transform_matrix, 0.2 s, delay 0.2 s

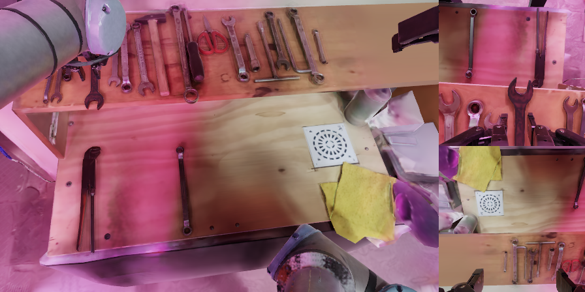R 375 -372 583, 48 1 -87, 2 100 3, 88. L 566 186 346, 0 -1 -100, -4 100 -1, 27. Camera 71 1 902, 45 -13 -88, -14 -99 7
right matrix: -0.875 0.021 0.484 0.375 0.032 0.999 0.014 -0.372 -0.484 0.028 -0.875 0.583; gripper: 0.088
left matrix: -0.999 -0.039 -0.002 0.566 -0.039 0.999 -0.008 0.186 0.002 -0.008 -1.000 0.346; gripper: 0.027

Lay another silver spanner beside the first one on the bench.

left matrix: -0.999 -0.039 -0.002 0.579 -0.039 0.999 -0.007 0.194 0.002 -0.007 -1.000 0.346
